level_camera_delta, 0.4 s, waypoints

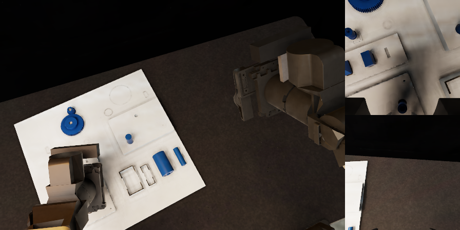R 173 536 262, -30 67 68, 91 -1 41, 73. L -181 727 79, -4 90 42, 100 0 10, 28. Camera 756, 1 93 37, 100 -1 0

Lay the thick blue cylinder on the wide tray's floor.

R500500500500500500500 L501452516521500502499
